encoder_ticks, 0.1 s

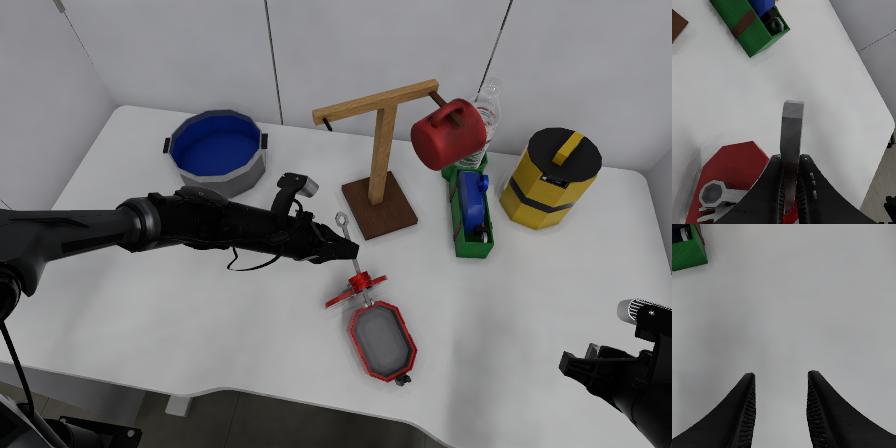R joints -11 44 -29 -3 43 4, 208 -339 204, 61 -10 -79, -15 -99 0, 25. L joints -28 104 -56 87 -39 -107, 322 -11 162, 21 -83 -51, -50 -54 67, 6. Camera 20 -46 716, 52 9 -85, 17 -98 0
1924,2546,1715,2011,2532,2090,25,1727,3236,1413,3038,1602,830,6

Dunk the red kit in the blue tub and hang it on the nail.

1924,2546,1715,2011,2532,2090,26,1714,3153,1451,3013,1690,837,0
